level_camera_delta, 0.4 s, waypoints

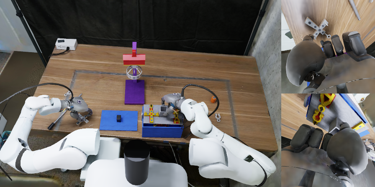R 136 1108 699, -38 93 -2, -3 -4 -100, 37, tips 9 -137 240, 13 -188 243, 17 -136 140, 37 -141 133, 51 -143 120. L -310 1251 740, 0 100 1, 65 0 76, 31, tips -37 143 238, -36 182 239, -8 145 143, 13 145 141, 30 153 122. Camera 1292, 1 81 59, 100 -1 0

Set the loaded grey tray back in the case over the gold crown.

R501513499500500500463t500500500i500500500m500500500 L500500500500500500499t500500500i500499500r500500500
